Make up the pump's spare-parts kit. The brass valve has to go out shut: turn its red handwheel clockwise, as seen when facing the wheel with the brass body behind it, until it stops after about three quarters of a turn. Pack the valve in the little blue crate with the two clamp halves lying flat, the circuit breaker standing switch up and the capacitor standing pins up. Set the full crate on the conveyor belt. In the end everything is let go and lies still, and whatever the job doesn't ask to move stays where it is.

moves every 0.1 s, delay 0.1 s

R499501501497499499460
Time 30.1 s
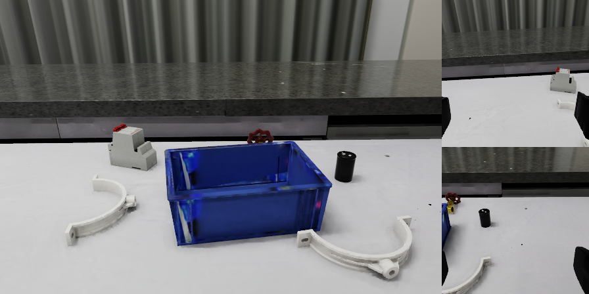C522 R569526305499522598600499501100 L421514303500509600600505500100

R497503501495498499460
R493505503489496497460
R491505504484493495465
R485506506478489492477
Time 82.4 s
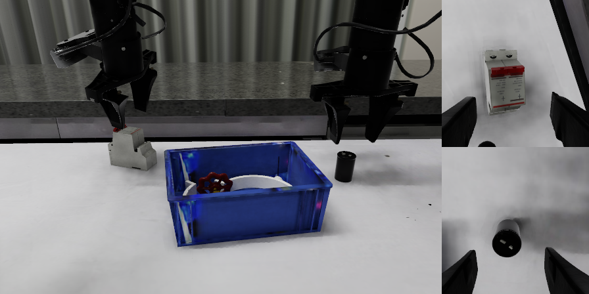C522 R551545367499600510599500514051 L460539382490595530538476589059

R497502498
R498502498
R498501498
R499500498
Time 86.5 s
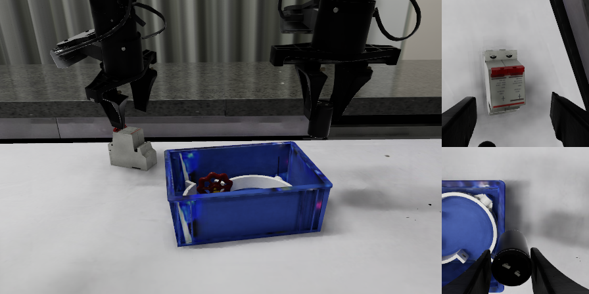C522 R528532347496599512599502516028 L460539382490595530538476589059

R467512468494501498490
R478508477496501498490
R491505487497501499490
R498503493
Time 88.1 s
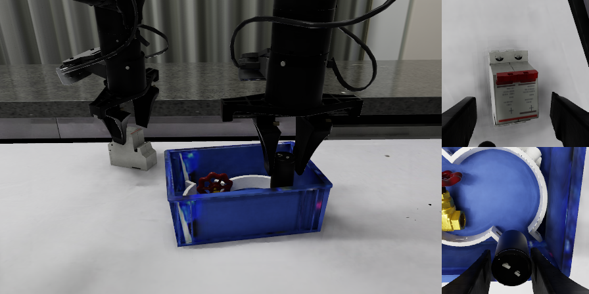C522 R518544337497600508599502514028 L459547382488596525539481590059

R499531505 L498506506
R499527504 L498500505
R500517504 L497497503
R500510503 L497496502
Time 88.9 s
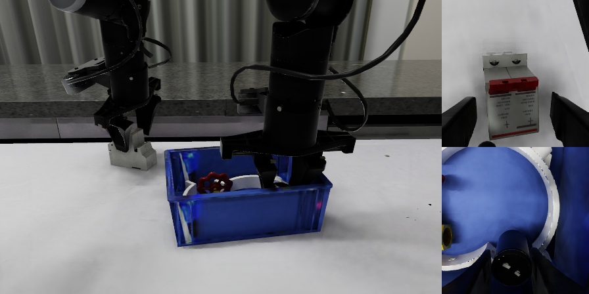C522 R518554337497600509599502514028 L459550384488596525538481590052

R500504502 L499499499499500500460
R500502501 L500499499500500500464
L500499499500500500464
L500500499500500500464
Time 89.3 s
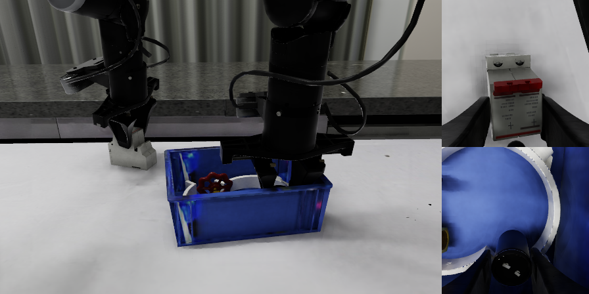C522 R518555337498600510599501515028 L459550384487596525538481591038

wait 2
R500500500500500500514
R500500500500500500507
R500500500500500500505
hold
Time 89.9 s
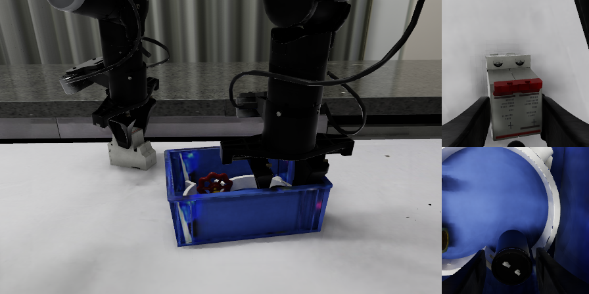C522 R518555338498599510599501515035 L459550383487596525538482591038

hold
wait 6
R500492500 L500492500501501499490
R500483500 L500483500502501499490
R501467499 L500465500505501498490
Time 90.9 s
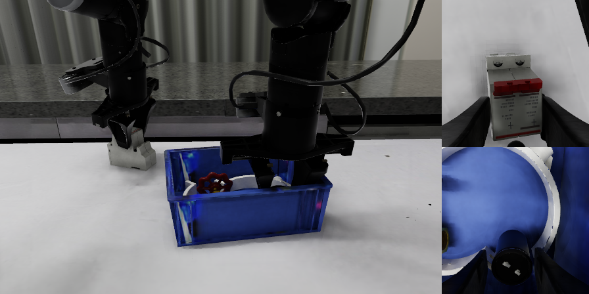C522 R518555338498599510599501515035 L459550383487596525538482591038

R501451499 L500447500509502497490
R517445510502506501500 L506432495510509498490
R533445521504511503500 L512426490511517499490
R553463535506517504500 L526445482506531503490
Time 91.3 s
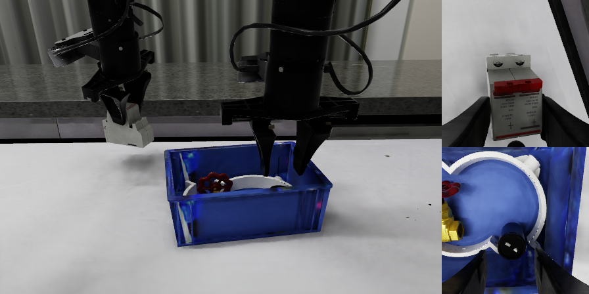C522 R520542340498599511599501512035 L459536382490594532541475588038

R563480543508521504500 L537466475502541507490
R567491547510521505500 L548487471498548509490
R566495551512521505500 L551498469497551510490
R560496549512519504500 L551500470498551510490
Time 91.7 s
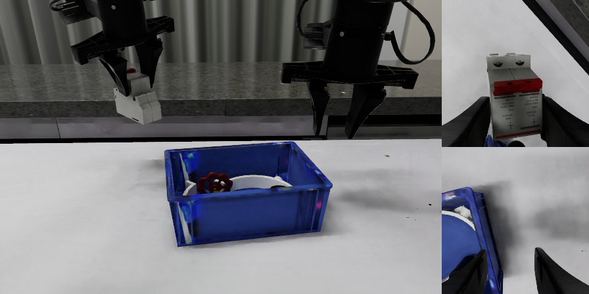C522 R540536353497598519599505489035 L468525375498594535575479562038

R555498545512517503500 L549499471499551509490
R541497536510512502500 L550498472501551508490
R530495530509509502500 L550498471501551507490
R516493520507505501500 L550499470502551506490
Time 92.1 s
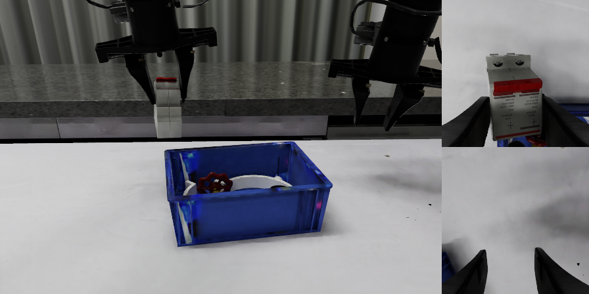C522 R557538365499596528596509472035 L483527364506595530599492506038

R507493514506502501500 L550499469503552505490
R502493510505501501500 L551499469503552504490
R502493509504501501500 L552498469504552502490
R502493508504501501500 L550498471505548501490
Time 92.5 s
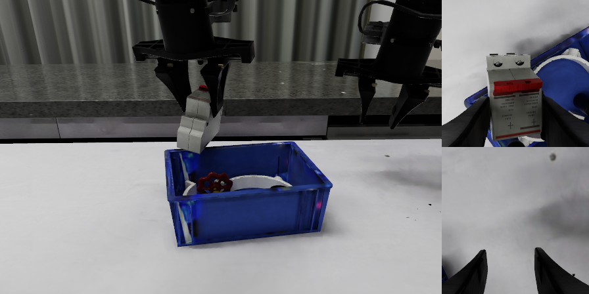C522 R559538366500595530595510471035 L495529355514596525590499457038

R502493508504501501500 L548499473505545500490
R501494507503501501500 L539499479504535499490
R500494505 L533498485503527498490
R499496503 L523497491502515496490
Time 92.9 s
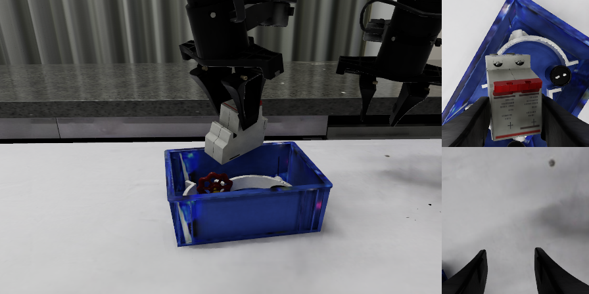C522 R559537368499595532595511470035 L506530347520596520561504421038

R499499501 L517496495501508496490
L514496498500503495490
L513495498500502495490
L513495498500501495490
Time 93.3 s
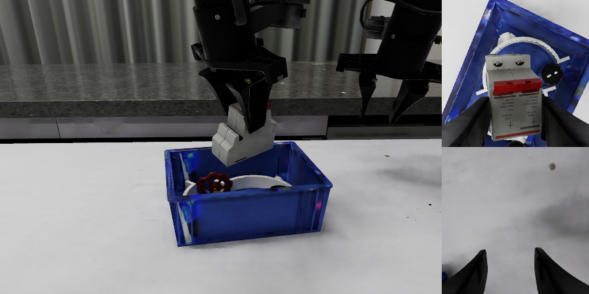C522 R559536368499594533595511470035 L507530346522596519554505416038

L513496498500501495490
L512496499500501496490
L509496500501501497490
L506497501
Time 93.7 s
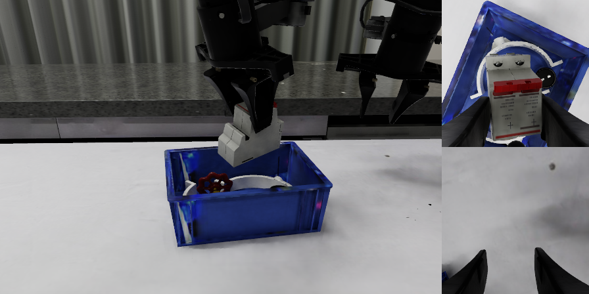C522 R559536368499594533595511470035 L510529345525595518553502415038

L502499501
hold
hold
hold
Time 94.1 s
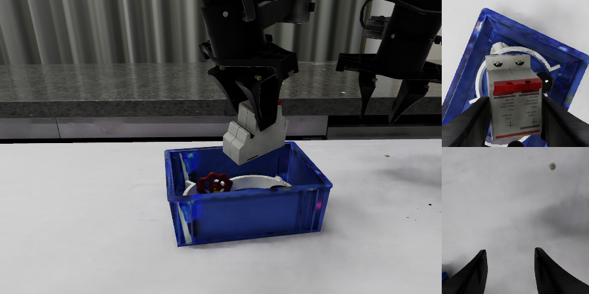C522 R559536368499594533595511470035 L510529346525595519553503415038

hold
L500500500498500497490
L500499499495500495490
L499499498493501492490
L497500498491500491490
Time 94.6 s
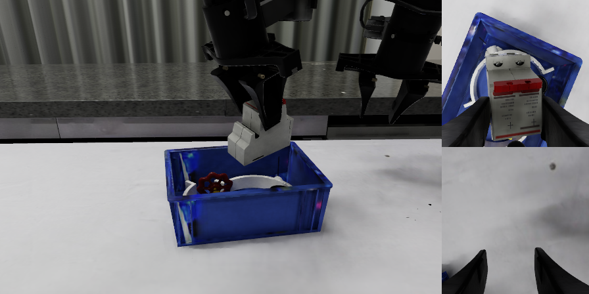C522 R559536368499594533595511470035 L512528345529594516552499415038

L496512499490500494490
L497521499490500496490
L499534499491501500490
L499543499491502503490
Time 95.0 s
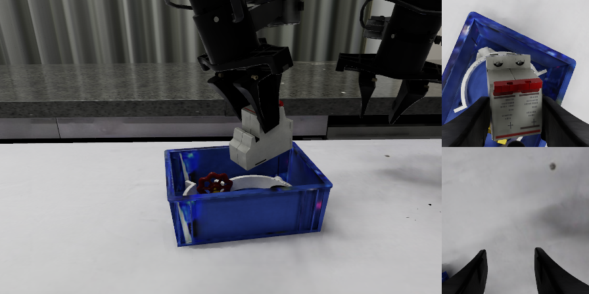C522 R559536368499594533595511470035 L512531345536593509551488415038

L499542499492501504490
L499536500493501503490
L500525500495501502490
L501518500496501501490
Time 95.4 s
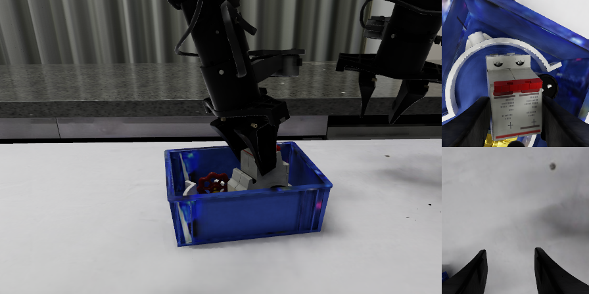C522 R559536368499594533595511470035 L511545345531595501550485415038

L500509499496500500490
L499503498497500500490
L499499497
L498499497
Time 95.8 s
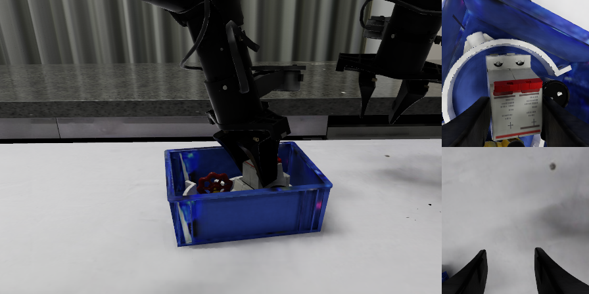C522 R559536368499594533595511470035 L512549346530595500550484415038

L498499496
L497499496497500500490
L497499496
L497500497
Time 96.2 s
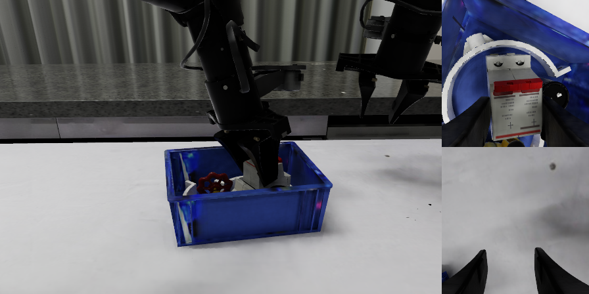C522 R559536368499594533595511470035 L512549346531595499550483415038

L498500497498500500514
L499500498499500500513
L500500499500500500511
hold
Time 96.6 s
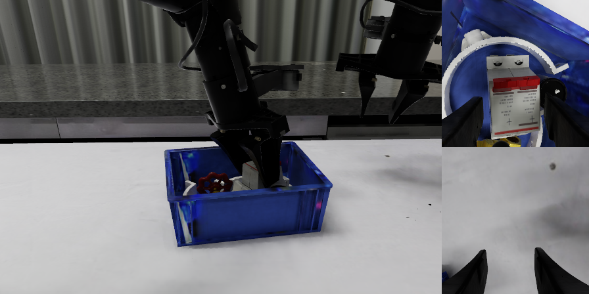C522 R559536368499594533595511470035 L512549345531595498550482415049

hold
hold
hold
hold
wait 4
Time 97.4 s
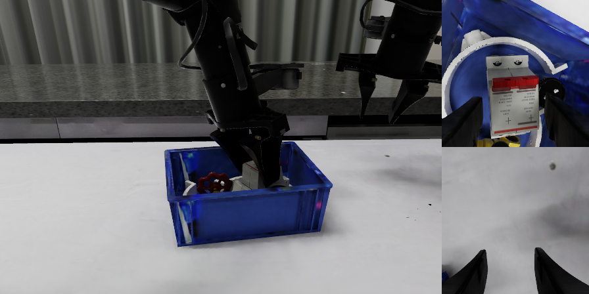C522 R559536368499594533595511470035 L512548345531595498550482415049

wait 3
L500493501501499499500
L500486500502499499500
L499472502504499496500
L498462504506500493500
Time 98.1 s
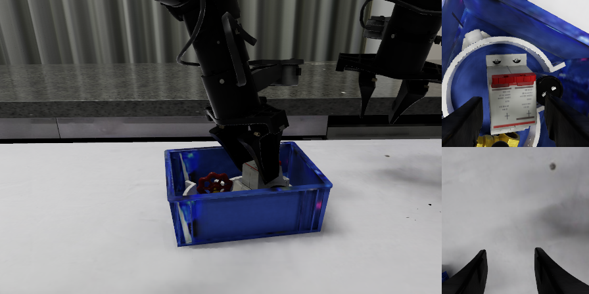C522 R559536368499594533595511470035 L512546345532595499550483415049

L493460514508507486476
L488462525510513479476
L484477533512517476488
L483491536513518475500
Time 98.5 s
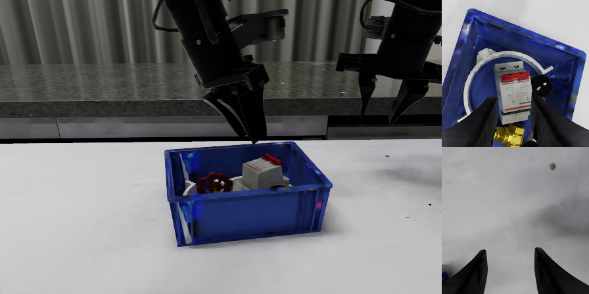C522 R559536368499594533595511470035 L509534349546589503539483409026

L486505534514516476500
L489512532515514477500
L495520522511509484500
L499522513506505489500
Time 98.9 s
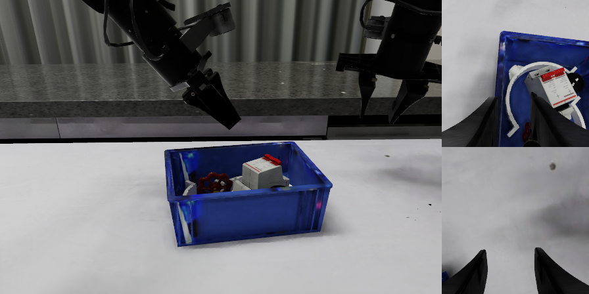C522 R559536368499594533595511470035 L502534360566575506518492402026

L503515506501501494500
L505507501499500495500
L506502500498500496500
L506501499497500496500
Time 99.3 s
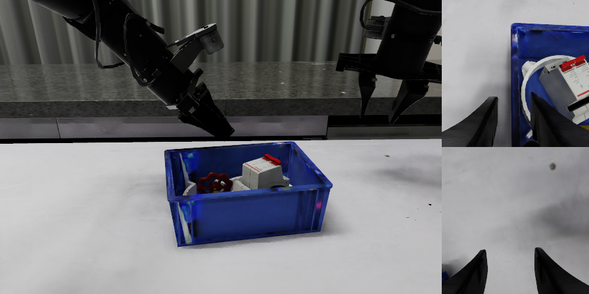C522 R559536368499594533595511470035 L501539363569571508515496401026

L506501499497499496500
L506501499497499496500
L505500499498500497500
L503501499
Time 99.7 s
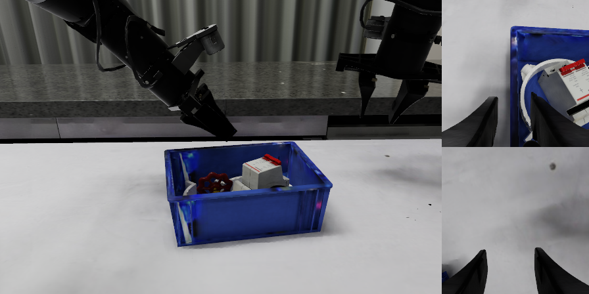C522 R559536368499594533595511470035 L502539362571570507516495401026

hold
hold
L501497500
L500497500
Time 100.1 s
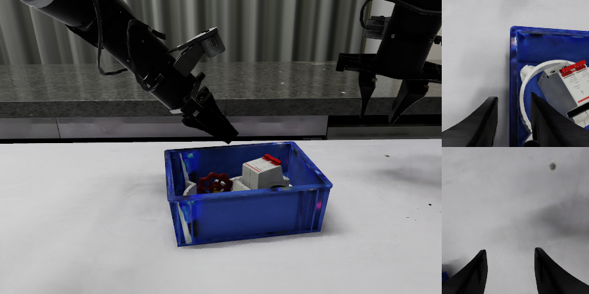C522 R559536368499594533595511470035 L503540362572569507516494401026

hold
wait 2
L500505499
L500512498
L500522497
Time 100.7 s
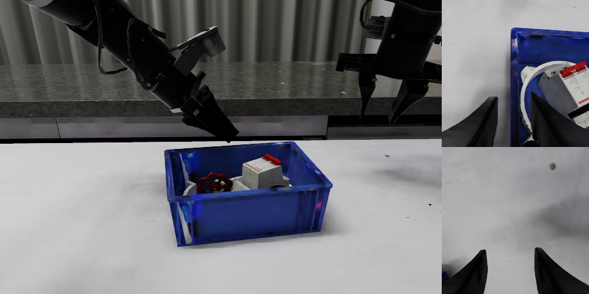C522 R559536368499594533595511470035 L503539363572569507515494401026

L500533497
L499535498
L499531498
L499525497
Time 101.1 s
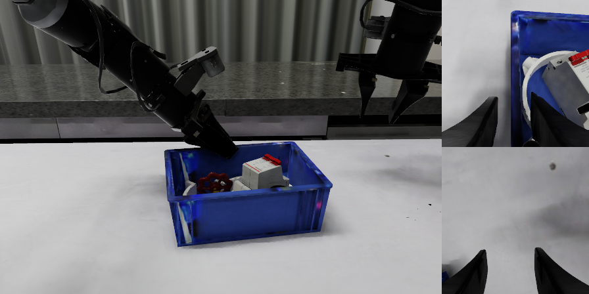C522 R559536368499594533595511470035 L503547362572569507515495401026

L499521497
L499515497
L500511496
L500507496
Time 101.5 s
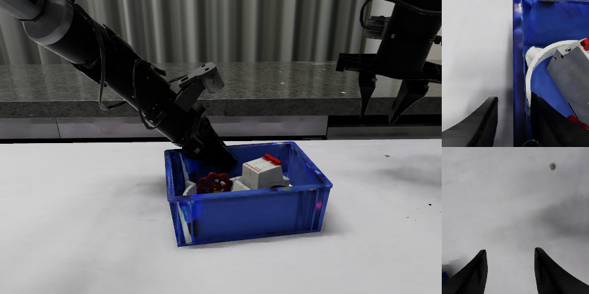C522 R559536368499594533595511470035 L503551363572568508516495401026

L500507496
L499507495
L499507495
L500505496499500501474
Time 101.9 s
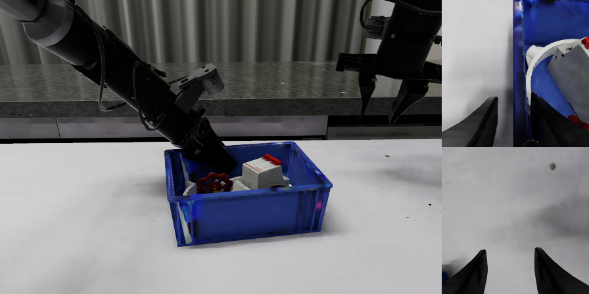C522 R559536368499594533595511470035 L502552362572569508516495401026

L500503498499500501474
L500501499499500500488
L499502500500500501495
L500502500500500501495
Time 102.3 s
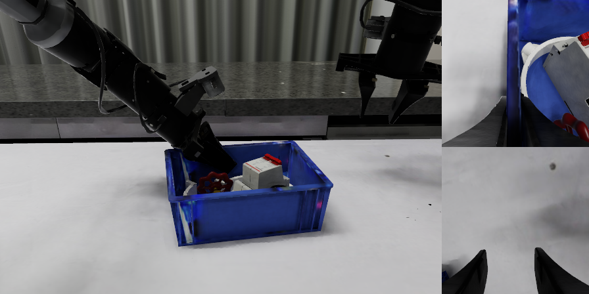C522 R559536368499594533595511470035 L503552361572569507516493402006

L500502501500500501495
hold
hold
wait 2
L500497500500501500495
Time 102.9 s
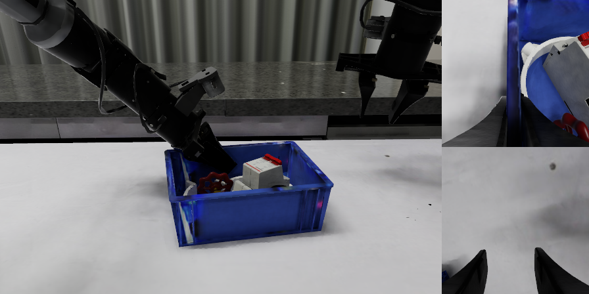C522 R559536368499594533595511470035 L503553361572569507516493402006

L501493500498500499495
L500484498495500498495
L500475497492500497495
L495465501491497496495
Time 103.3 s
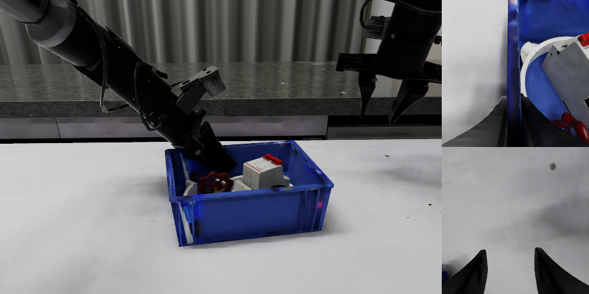C522 R559536368499594533595511470035 L503552361571570504516490402006

L491456505490495495495
L485448513493490494495
L480441521495486493495
L480440524497484492495
